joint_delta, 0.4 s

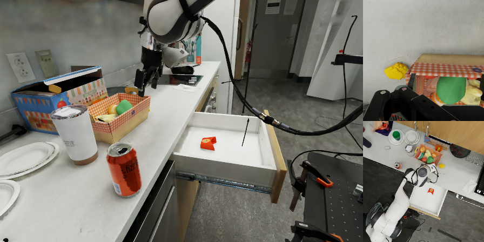R joints -4 29 7 -91 -5 138 -6, 764 27 334, 30 2 -95, -19 98 -4, 88. Camera 294 497 543, 50 -73 -46, -84 -55 -4

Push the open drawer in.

R452388513327547540422500
